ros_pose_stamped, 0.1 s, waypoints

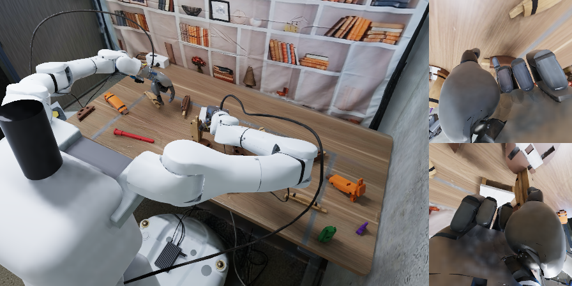R 534 2 128, 0 28 -96, -100 -5 -2, 48, tips -66 -135 233, -63 -195 232, -28 -136 138, -7 -141 132, 7 -152 120. L 626 277 90, -21 -5 -98, 96 -19 -20, 33, tips -65 146 221, -66 190 221, -32 148 126, -15 158 120, 5 162 111. Camera -231 -439 965, 60 31 -73, 46 -89 0
right_pose: {position: {x: 0.5338, y: 0.0023, z: 0.1277}, orientation: {x: -0.719, y: 0.681, z: 0.097, w: 0.103}}
right_gripper: {position: 0.0485}
right_thumb: {thumb_x: -0.0656, thumb_y: -0.1348, thumb_z: 0.2330}
right_index: {index_x: -0.0633, index_y: -0.1952, index_z: 0.2323}
right_middle: {middle_x: -0.0282, middle_y: -0.1362, middle_z: 0.1376}
right_ring: {ring_x: -0.0068, ring_y: -0.1410, ring_z: 0.1325}
right_little: {little_x: 0.0069, little_y: -0.1521, little_z: 0.1204}
left_pose: {position: {x: 0.6258, y: 0.2767, z: 0.0897}, orientation: {x: -0.764, y: -0.636, z: 0.099, w: 0.050}}
left_gripper: {position: 0.0332}
left_thumb: {thumb_x: -0.0653, thumb_y: 0.1458, thumb_z: 0.2206}
left_index: {index_x: -0.0662, index_y: 0.1902, index_z: 0.2212}
left_middle: {middle_x: -0.0318, middle_y: 0.1484, middle_z: 0.1256}
left_ring: {ring_x: -0.0152, ring_y: 0.1576, ring_z: 0.1202}
left_little: {little_x: 0.0046, little_y: 0.1618, little_z: 0.1110}

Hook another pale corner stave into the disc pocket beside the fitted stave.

right_pose: {position: {x: 0.5338, y: 0.0018, z: 0.1268}, orientation: {x: -0.718, y: 0.682, z: 0.098, w: 0.104}}
right_gripper: {position: 0.0511}
right_thumb: {thumb_x: -0.0655, thumb_y: -0.1350, thumb_z: 0.2330}
right_index: {index_x: -0.0632, index_y: -0.1948, index_z: 0.2322}
left_pose: {position: {x: 0.6300, y: 0.2939, z: 0.0809}, orientation: {x: -0.796, y: -0.600, z: -0.001, w: 0.079}}
left_gripper: {position: 0.0338}
